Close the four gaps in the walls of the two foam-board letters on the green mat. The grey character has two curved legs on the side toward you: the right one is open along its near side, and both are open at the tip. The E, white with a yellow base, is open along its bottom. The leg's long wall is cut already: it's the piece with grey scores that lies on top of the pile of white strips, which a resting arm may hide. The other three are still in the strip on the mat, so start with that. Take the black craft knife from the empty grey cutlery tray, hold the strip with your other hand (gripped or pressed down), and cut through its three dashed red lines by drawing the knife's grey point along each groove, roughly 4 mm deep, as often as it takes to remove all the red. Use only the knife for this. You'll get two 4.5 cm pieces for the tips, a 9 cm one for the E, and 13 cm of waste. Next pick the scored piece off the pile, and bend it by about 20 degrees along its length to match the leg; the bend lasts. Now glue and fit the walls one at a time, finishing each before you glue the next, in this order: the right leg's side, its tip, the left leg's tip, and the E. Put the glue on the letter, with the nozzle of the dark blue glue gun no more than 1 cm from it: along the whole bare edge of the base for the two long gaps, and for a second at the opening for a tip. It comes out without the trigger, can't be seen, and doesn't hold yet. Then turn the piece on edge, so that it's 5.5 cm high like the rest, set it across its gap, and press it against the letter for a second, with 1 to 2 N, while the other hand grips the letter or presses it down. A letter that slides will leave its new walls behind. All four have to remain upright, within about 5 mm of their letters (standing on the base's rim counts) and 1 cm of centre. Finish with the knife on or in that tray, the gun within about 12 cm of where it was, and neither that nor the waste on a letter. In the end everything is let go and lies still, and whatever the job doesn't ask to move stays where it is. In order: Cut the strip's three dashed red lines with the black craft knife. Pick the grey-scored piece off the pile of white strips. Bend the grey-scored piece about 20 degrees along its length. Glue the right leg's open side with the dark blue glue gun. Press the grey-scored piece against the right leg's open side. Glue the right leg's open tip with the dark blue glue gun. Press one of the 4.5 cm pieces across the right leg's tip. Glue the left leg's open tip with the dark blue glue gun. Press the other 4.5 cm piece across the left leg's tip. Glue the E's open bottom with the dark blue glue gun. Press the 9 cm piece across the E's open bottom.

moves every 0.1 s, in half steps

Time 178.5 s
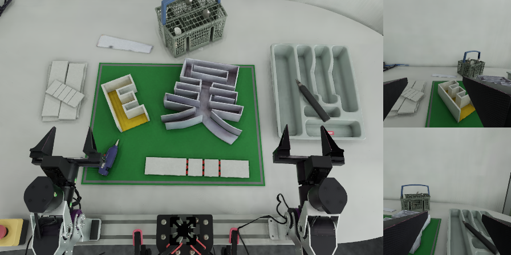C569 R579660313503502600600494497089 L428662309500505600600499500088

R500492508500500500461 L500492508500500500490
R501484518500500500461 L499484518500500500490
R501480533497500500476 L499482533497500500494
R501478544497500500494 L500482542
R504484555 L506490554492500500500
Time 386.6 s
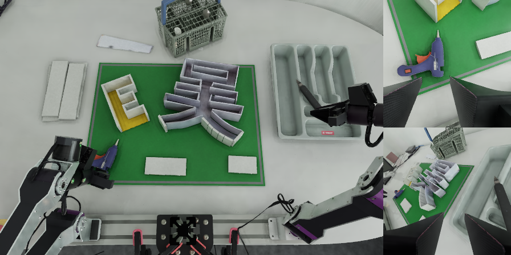C569 R593674328438570536576542550035 L437695289509595530595502468043

L559498506500520500529
L575500507499530501515
L578500507499530501500
L578500507499528504500
L576500506499528504500
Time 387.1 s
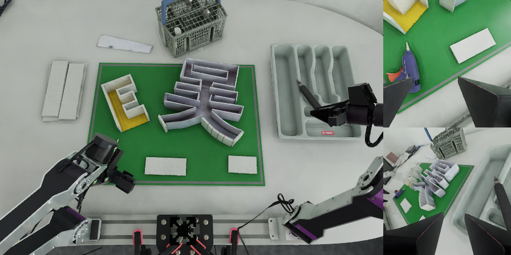C569 R593674328438570536576542550035 L455694290515595526586500449071

L578500507499528501500
L578502507500526503500
L576502506500526503500
L576502506500526503500
L578500507499526501500
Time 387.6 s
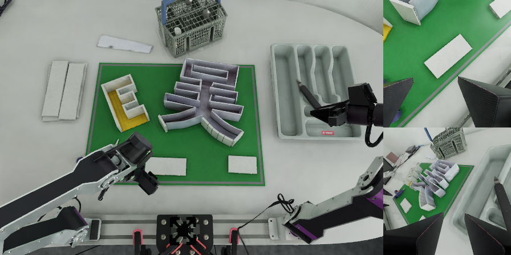C569 R593674328438570536576542550035 L473694291520595522573501432071

L578502507499526501500
L578502507500526503500
L582502506499526501500
L582502506499526501500
L581502507499526501500
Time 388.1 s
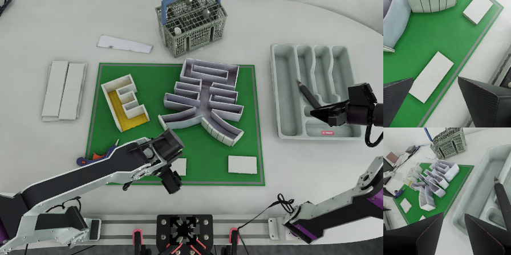C569 R593674328438570536576542550035 L491693293523596517556501417071

L579504506499526501500
L579504506499526501500
L581504504499526501500
L581504504499524501500
L579504503500524503500
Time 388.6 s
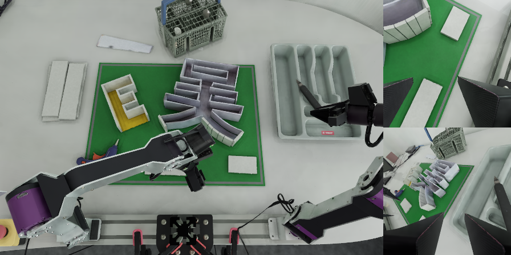C569 R593674328438570536576542550035 L510693295526596512537501407071

L578504504500524503500
L579504503499526501500
L581504504499526501500
L581506504499524501500
L581506504499524501500
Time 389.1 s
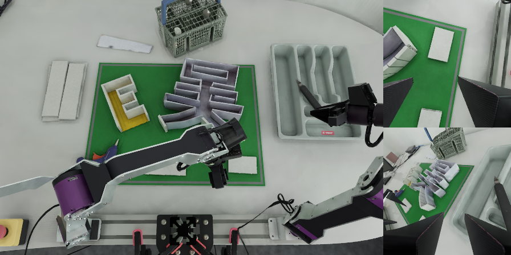C569 R593674328438570536576542550035 L529692297528596506516501401071

L579506503499524501500
L581510504499524501500
L581514504500524500500
L574518503500520500500
L561522501499510501500
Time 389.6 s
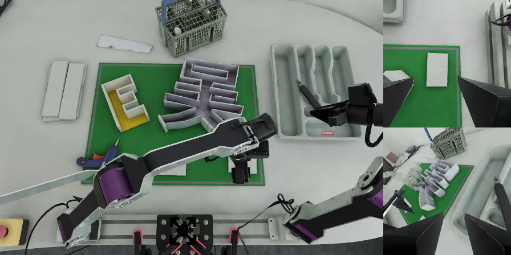C569 R593674328438570536576542550035 L545693298528596500498501400071

L548524500
L538524499
L530520499
L524516499
L520514497
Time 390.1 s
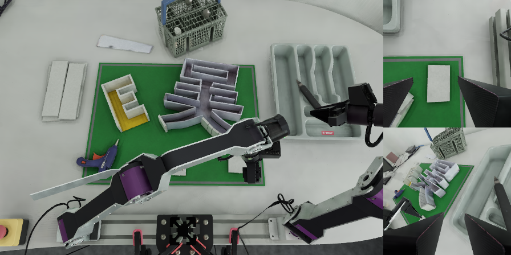C569 R593674328438570536576542550035 L553697299528596500497500400071

L518512496
L516512496
L517512497
L517512497
L511508497
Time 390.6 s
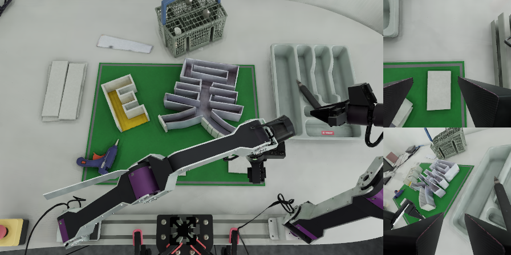C569 R593674328438570536576542550035 L557698299528596499497500400071

L504506496
L501504496
L501504496
L501502496
L503502497
L503502497
hold
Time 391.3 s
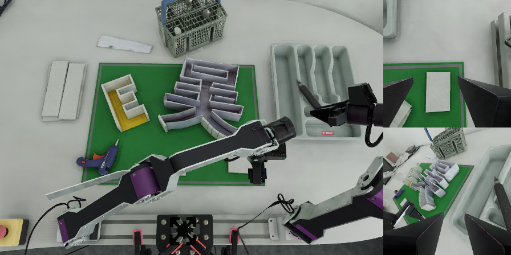C569 R593674328438570536576542550035 L557699299528596499497500400071

hold
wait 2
L494524497500502500500
L487548496
L484560493
L487558496
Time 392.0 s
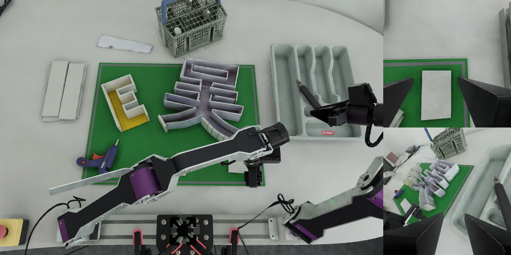C569 R593674328438570536576542550035 L556707298528596499496500400071

L496536499
L497520500
L500512500
L500508500
L500506500500502500460
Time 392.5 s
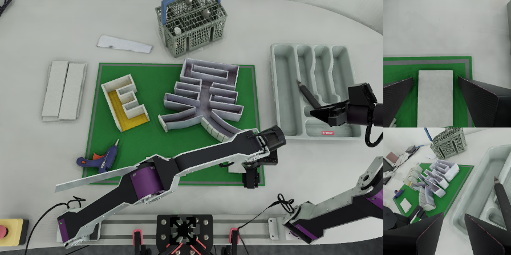C569 R593674328438570536576542550035 L556711298527596499496500400064

L500504500500502500460
L500502500501502501460
L499502501501502501460
L500502500500502500460
L500502500500500500460
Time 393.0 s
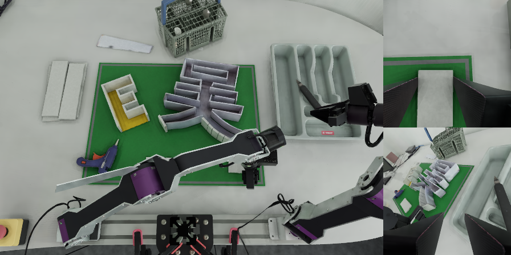C569 R593674328438570536576542550035 L556711298527596499495500400054

L499484501
L500464500
L501444501
L506428503
L507416504
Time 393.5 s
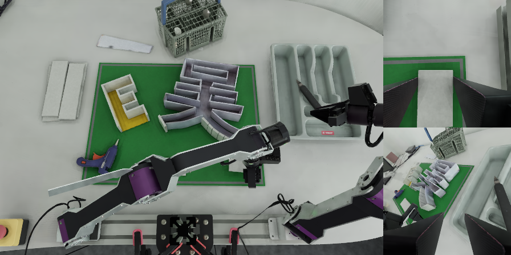C569 R593674328438570536576542550035 L555703297525597498495499400054

L507412504
L506440503
L506470503
L501490501
hold
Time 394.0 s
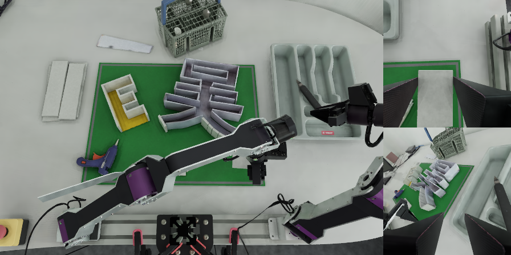C569 R593674328438570536576542550035 L556694298528596499495500400054

hold
L499496501
L500496500
hold
L486490506494488492490
L473482510487476484490
L460476514484470482490
L458474520486468483490
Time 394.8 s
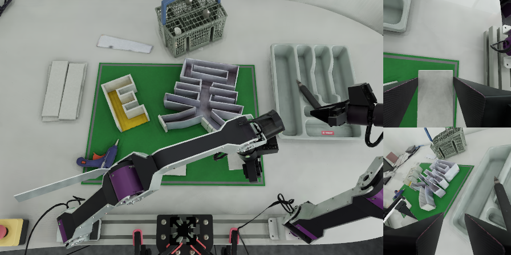C569 R593674328438570536576542550035 L552693298535594496508493401054

L459474516486468483490
L459476513484470482490
L456476516484470482490
L453478518484470482490
L455482517487470482490
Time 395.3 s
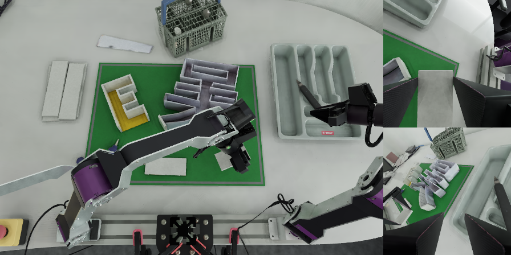C569 R593674328438570536576542550035 L542688302551586495535474410054

L453484516487468482490
L456488513484470482490
L462488513484470482490
L465492513486470483490
L466492511486470483490
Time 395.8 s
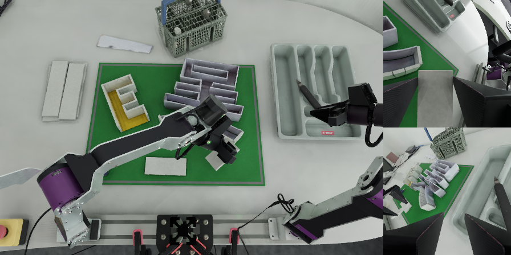C569 R593674328438570536576542550035 L533685305564577500552457427054

R473496490500502500500 L466494511487474484490
R446492480499504499500 L470494510490478484490
R429488475500504497500 L473496510490480487490
R426488472500504497500 L475496508490480487490
R426488469500504497500 L473496510490478487490
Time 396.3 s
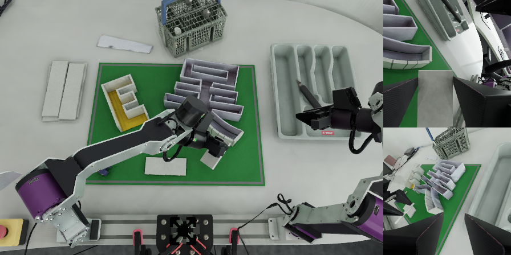C569 R580672324440570538578543545035 L527685308572569506560443443054

R429490472 L472496508492480489490
R429490472500502497500 L472496508492480489490
R429490472500504497500 L473496510490478487490
R431490470501504496500 L475498508490480487490
R431490470501502496500 L473498510490480487490
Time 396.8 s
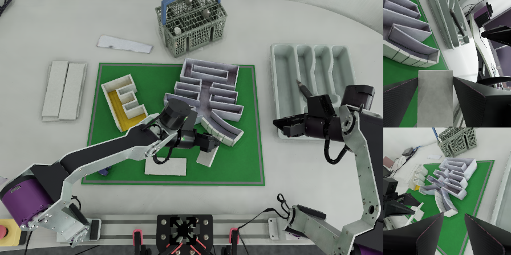C569 R563670318443572539581542540035 L521684310576563514563433460054

R428488470500502497500 L473498510490480487490
R429488472500502497500 L473496510492480489490
R429488472503502497500 L472496508492480489490
R429490472501502499500 L473496510492478486490
R429490472501500499500 L472498511492480486490
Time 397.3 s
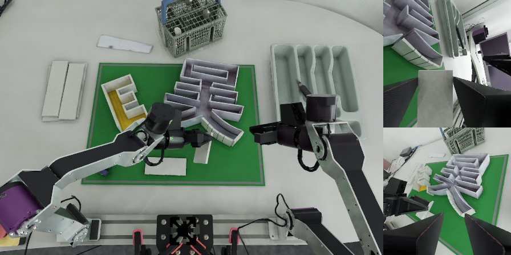C569 R547667311447574541584542534035 L515684312580556522560423478054

R429490472501500499500 L472500508492480489490
R426488472501502499500 L470500510490478490490
R429488472499500499500 L473498510492480489490
R428488470499500499500 L472496511492478489490
R426486475500502500500 L470498513492478489490
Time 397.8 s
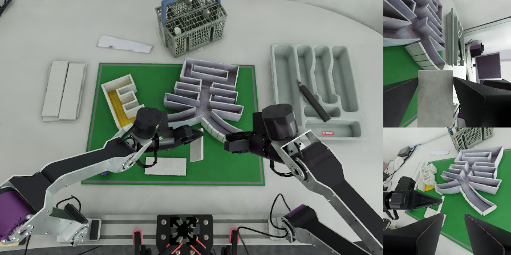C569 R530665305450576542587541528035 L509684313580551531554416496054

R426486475500500500500 L472498511492478489490
R426494477499502499500 L467498513490476487490
R429498480499502499500 L469498511490476487490
R442500484499500499500 L473498510493480490490
R459512499 L479498507494486492490
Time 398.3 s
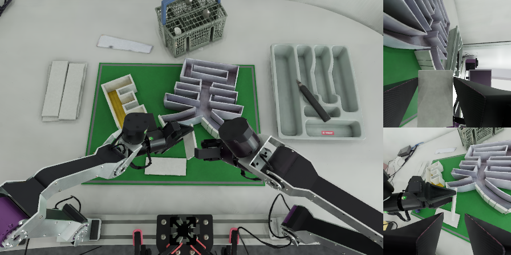C569 R515665301452576543588541526035 L503684315579546541545412513054

R469520508 L483498508496488493490
R477524511 L486498508497488494490
R483522508 L487498507499490496490
R487520504 L489498506499492496490
R489518503 L490498504499494496490
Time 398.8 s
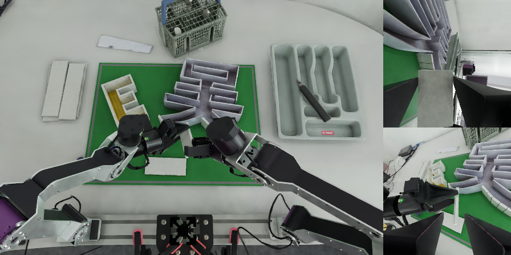C569 R510668303451576543587541526035 L500684316577545545541411519054

R490516504 L490498504497494497490
R490516504 L492498506497494497490
R490516504 L492498506500494497490
R492514503 L493500504500494497490
R496510501 L494498503
